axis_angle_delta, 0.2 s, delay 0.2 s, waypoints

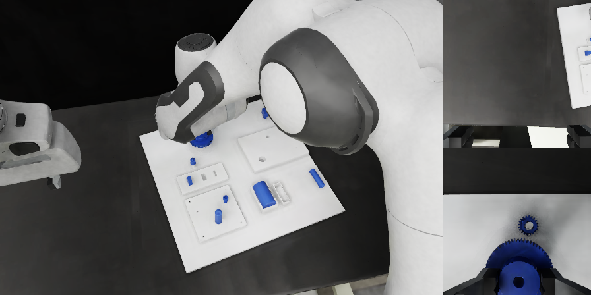R 569 -55 49, 0 1 -100, 18 -98 -1, 33. L 328 249 298, -1 -2 -100, 2 -100 2, 78. Camera -8 16 796, 57 -12 -81, -21 -98 0

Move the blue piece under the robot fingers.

right position: 0.5 0.1 -0.4; rotation: -0.27 0.53 -0.80 0.5; gripper: 0.0
